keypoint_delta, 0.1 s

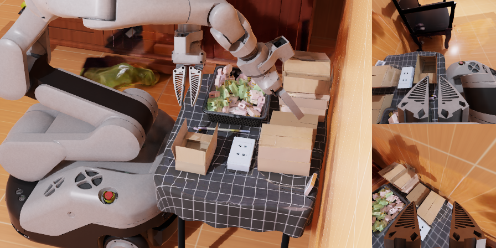R 286 1009 1355, 52 83 21, 39 0 -92, 119. L 3 1102 1487, -3 86 -51, -96 12 25, 28. Base. Camera 1262, 0 63 78, 100 0 0

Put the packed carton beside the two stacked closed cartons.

R500500500498500504502500496 L501499501496500500505498498 B500500500
